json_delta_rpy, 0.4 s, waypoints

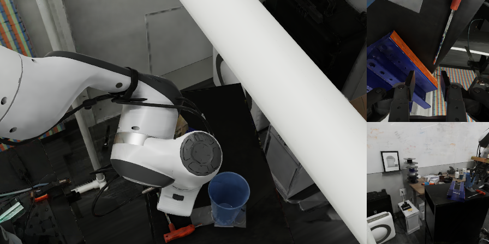R 433 -62 112, 1 40 -92, -99 -11 -6, 38. Camera 244 -507 1035, 26 51 -82, 89 -45 0

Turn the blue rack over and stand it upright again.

{"arm": {"position": {"x": 76.7, "y": 104.1, "z": 27.2}, "rotation": {"roll": -17.9, "pitch": -0.9, "yaw": 23.5}, "grip": 0.55}}
